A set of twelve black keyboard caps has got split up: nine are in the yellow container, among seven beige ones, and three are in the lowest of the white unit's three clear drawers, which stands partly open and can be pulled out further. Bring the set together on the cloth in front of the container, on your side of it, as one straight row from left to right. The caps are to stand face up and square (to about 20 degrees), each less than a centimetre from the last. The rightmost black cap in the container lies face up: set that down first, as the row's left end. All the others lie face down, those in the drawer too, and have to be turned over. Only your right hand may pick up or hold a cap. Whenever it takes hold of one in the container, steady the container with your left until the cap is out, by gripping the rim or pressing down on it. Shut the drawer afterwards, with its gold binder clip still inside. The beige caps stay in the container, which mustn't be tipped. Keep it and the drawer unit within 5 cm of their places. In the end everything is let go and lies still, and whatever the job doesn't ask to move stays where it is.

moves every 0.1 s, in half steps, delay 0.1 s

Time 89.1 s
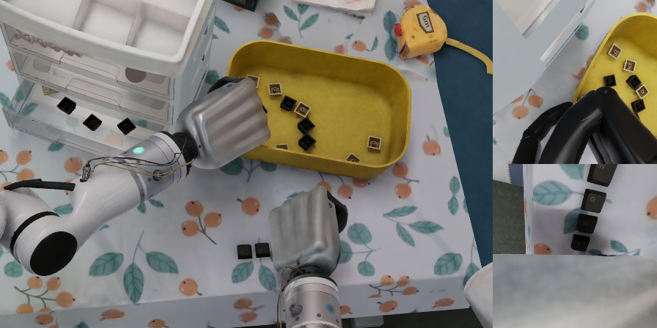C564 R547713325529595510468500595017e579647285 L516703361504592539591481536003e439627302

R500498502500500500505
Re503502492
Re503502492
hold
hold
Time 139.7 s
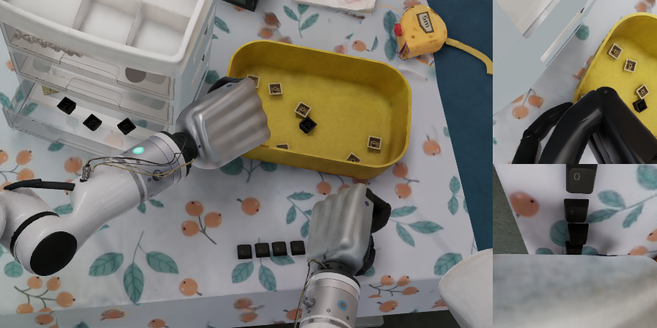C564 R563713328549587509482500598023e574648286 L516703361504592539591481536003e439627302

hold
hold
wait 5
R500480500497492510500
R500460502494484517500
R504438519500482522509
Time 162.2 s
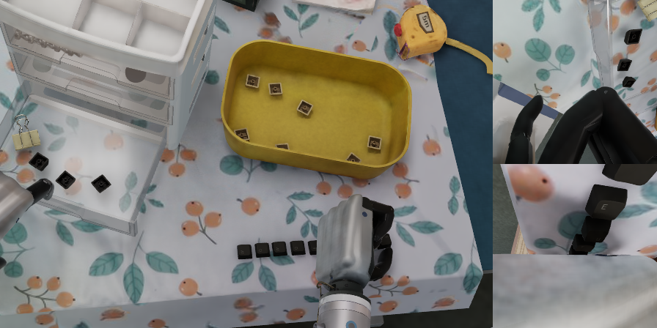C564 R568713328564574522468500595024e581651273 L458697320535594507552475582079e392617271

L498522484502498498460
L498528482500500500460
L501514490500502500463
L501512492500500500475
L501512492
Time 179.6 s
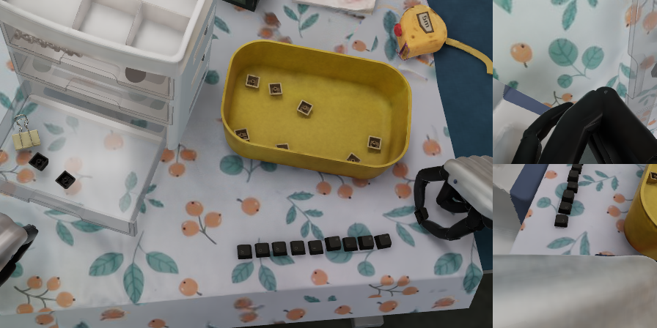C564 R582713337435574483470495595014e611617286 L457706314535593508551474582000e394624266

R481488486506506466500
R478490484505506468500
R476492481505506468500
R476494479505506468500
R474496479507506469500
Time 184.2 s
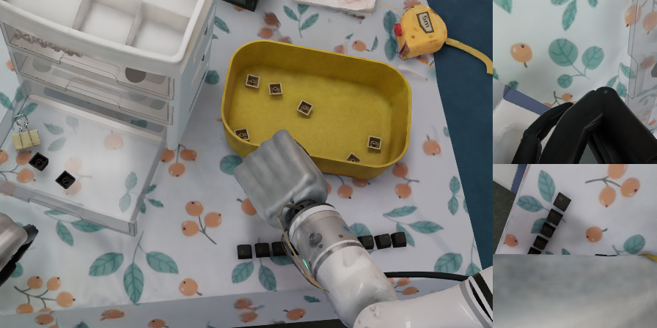C564 R532703335509600502438504578024e592626302 L457706314535593508551474582000e394624266

R426482496491488513500
R426482496491490511500
R426482498493490511500
R424482498493490513500
R426488498491492511500
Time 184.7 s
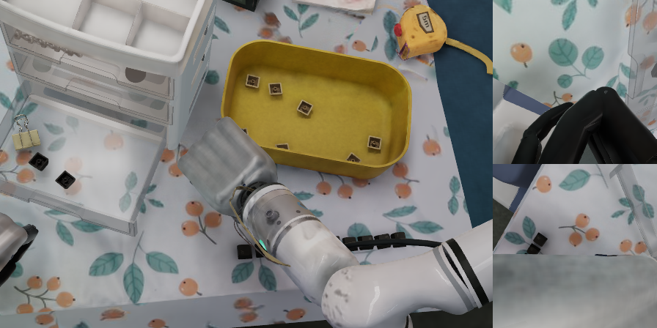C564 R514699334499600494431503572024e586623307 L457706314535593508551474582000e394624266

R423488502491492511500
R423488502491490511500
R425494506491492511500
R425498508491492513500
R427498510491492511500
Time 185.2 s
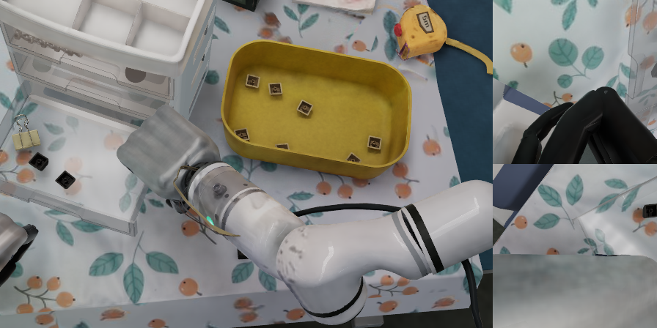C564 R495697335490598484426503567024e577622312 L457706314535593508551474582000e394624266

R430508513489492511500e460492514
R432516515489494511500
R446520515491494507500
R459514510495496508500
R467514509495496506500
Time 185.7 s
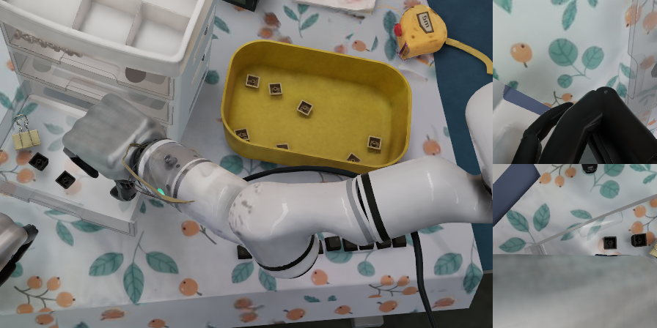C564 R481700337483595475422502563025e570621314 L457706314535593508551474582000e394624266

R471514505495496506500
R477512506496496504500
R481512504
R483508504498498504500
R484506502
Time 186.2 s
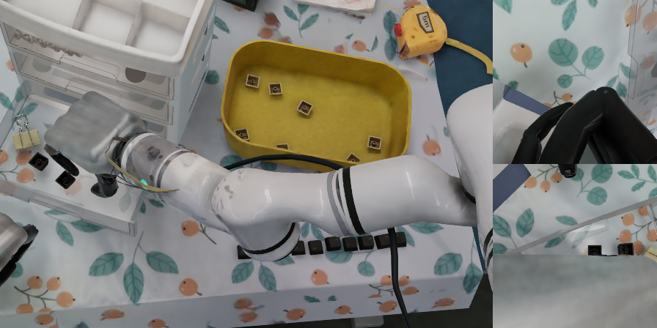C564 R474703339480594472420501560025e566624313 L457706314535593508551474582000e394624266

R488508503498500502500
R487508505496500502500
R484506502
R490504501
R496500498
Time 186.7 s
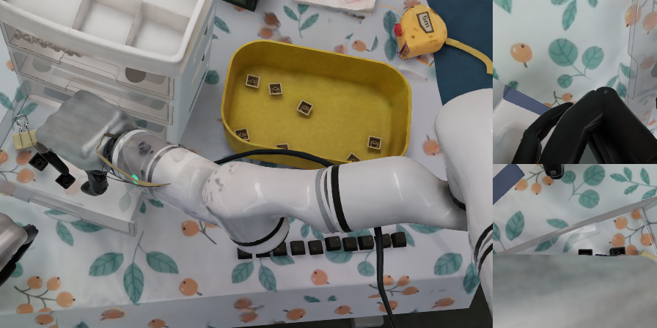C564 R471705340478593470420501560025e564625312 L457706314535593508551474582000e394624266

hold
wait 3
R492506503498500504500
R485510505
R487514505
R488510503498502502500
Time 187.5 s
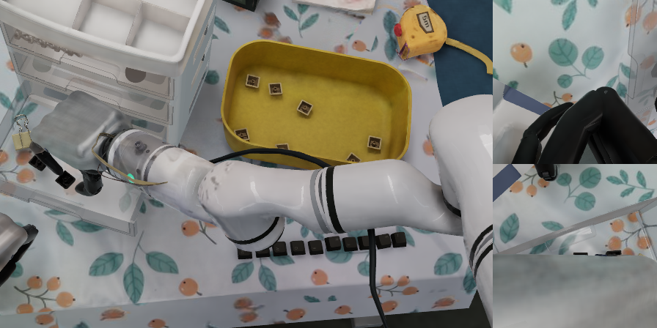C564 R469706341477592468420500560025e563627312 L457706314535593508551474582000e394624266

R488506503
R494508501
R498512500
R500514498
R500508500500500502495
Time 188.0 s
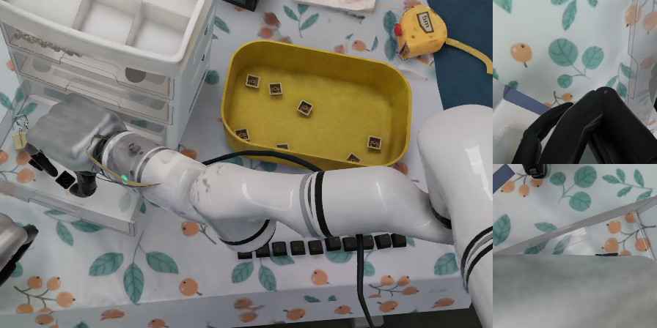C564 R467708341476592468420500560025e561629310 L457706314535593508551474582000e394624266

R500504500500500502495e493492505
R500502500498500500495e491488509
R504502504502498496495
R502502504500500500495
R500500502502500500495
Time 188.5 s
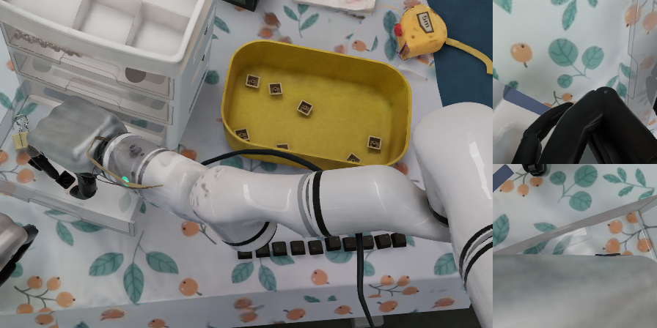C564 R467709341475591467420500560021e561628311 L457706314535593508551474582000e394624266

R500502500500500500495
R500500498500500500495
R500500498500500500495
R500500500500500500495
R500500500500500500495
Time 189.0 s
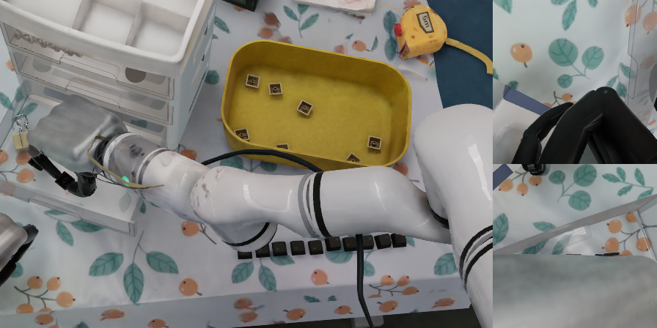C564 R467709341475591468420500560014e561628311 L457706314535593508551474582000e394624266

R500500500500500500495
R513482495508496497507
R525464491515494493500
R544458484525490491500
R556460480533486489500
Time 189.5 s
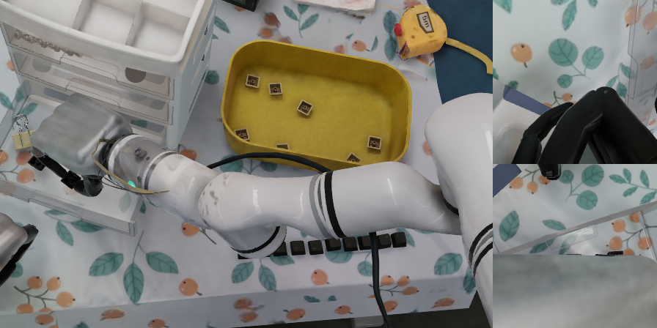C564 R471705340479594475418498558014e564626312 L457706314535593508551474582000e394624266

R561466474533486487500
R559468474533486487500e536484502
R559474474533486487500
R561482472536486486500
R559496470534488485500
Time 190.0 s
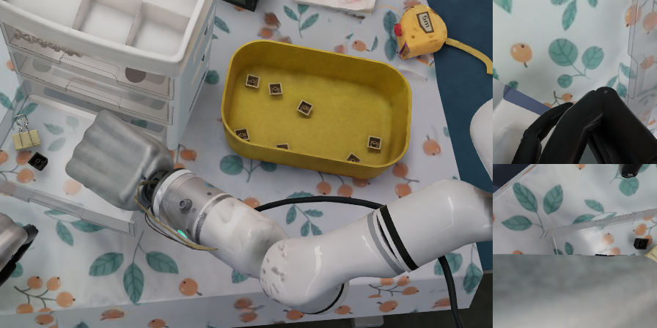C564 R485696335492600505411491544014e573623312 L457706314535593508551474582000e394624266

R558504468534488485500
R556516468534488485500
R554524465532488485500
R552534463532490483500
R548538463534492481500
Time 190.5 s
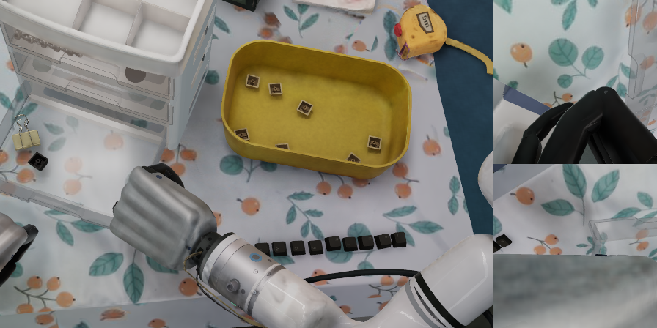C564 R499698327502593536405491530014e579630306 L457706314535593508551474582000e394624266

R542542460534492481500
R538540462532492483500
R525528474519496490500
R518522482517498492500
R518518484519496492500
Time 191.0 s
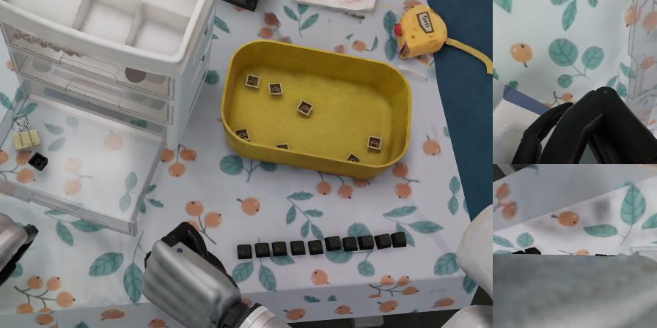C564 R508706319511581558403497523014e579641295 L457706314535593508551474582000e394624266

R516524480515496492500
R511514489511498493500e513516467
R507512493506498497500e515514469
R508514497504500498500
R508514499504500496500
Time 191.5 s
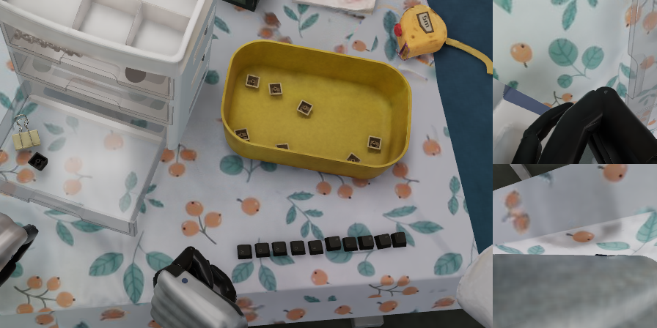C564 R511710316513573567402499520014e580645288 L457706314535593508551474582000e394624266

R500512496
R500512498
R500508500500500500523e508506483
R498502500500500500523e511504487
R502500502500502500512
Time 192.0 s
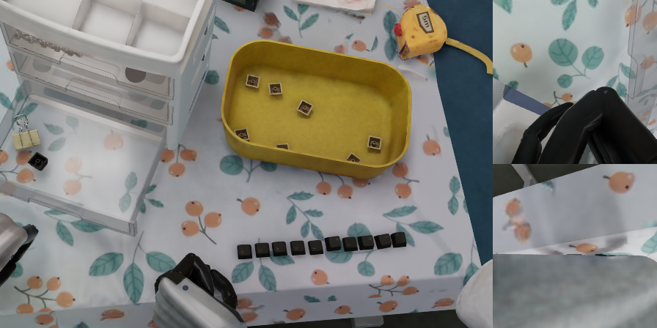C564 R511713315514573567402500520020e580647286 L457706314535593508551474582000e394624266

R502500502502502500505
hold
hold
hold
R500500500483500504500
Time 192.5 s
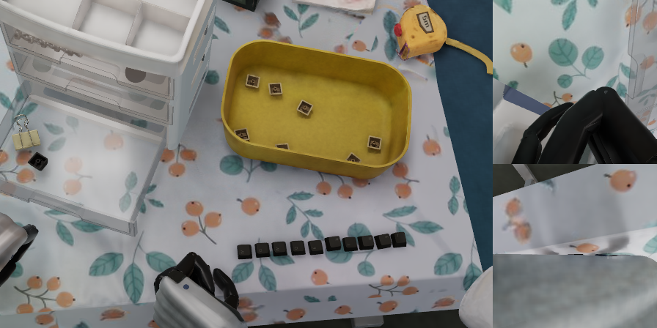C564 R511713316514572568402500520024e581646286 L457706314535593508551474582000e394624266

R500500500469498507500
R500498500463498508500
R500498500463498508500
R498498500463498508500
R500498500465498508500e522452538
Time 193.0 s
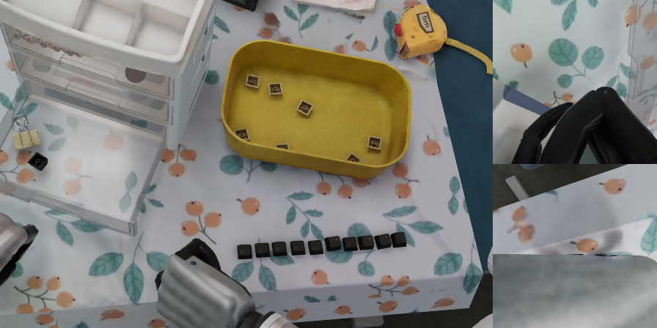C564 R511713315508589545402499520024e585638295 L457706314535593508551474582000e394624266

R500498500465498508500e518450536
R502500502465498506500
R500498504465498506500
R500498504465498506500
R502498504467498507500
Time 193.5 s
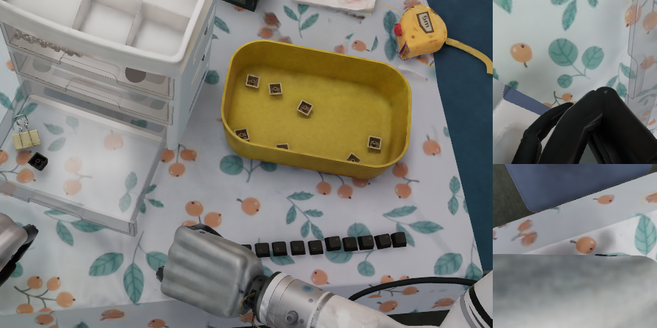C564 R511713315500599512402498520024e588626304 L457706314535593508551474582000e394624266

R502500504467496507500
R504502504467496507500
R505502509469496505500
R505502509469498505500
R507502509467498505500
